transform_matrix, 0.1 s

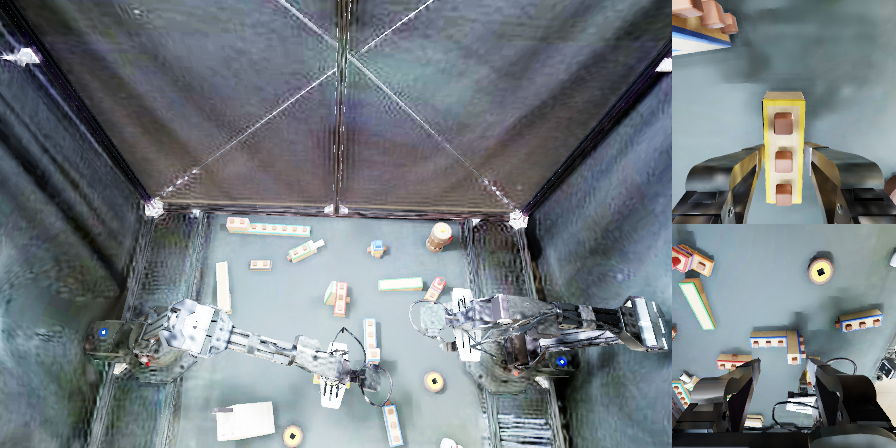R -1 -253 265, 0 30 -95, -100 0 0, 46. L -81 0 45, 0 0 -100, -99 10 0, 31. Camera -220 6 1246, 44 0 -90, 3 -100 2
right matrix: 0.000 -1.000 -0.002 -0.001 -0.955 -0.001 0.298 -0.253 -0.298 0.002 -0.955 0.265; gripper: 0.046
left matrix: -0.103 -0.995 0.002 -0.081 -0.995 0.103 -0.003 0.000 0.003 -0.002 -1.000 0.045; gripper: 0.031

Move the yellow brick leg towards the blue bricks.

right matrix: 0.001 -1.000 -0.002 -0.001 -0.955 -0.002 0.297 -0.254 -0.297 0.001 -0.955 0.264; gripper: 0.047
left matrix: -0.095 -0.996 0.002 -0.080 -0.995 0.095 -0.004 0.002 0.004 -0.002 -1.000 0.033; gripper: 0.000
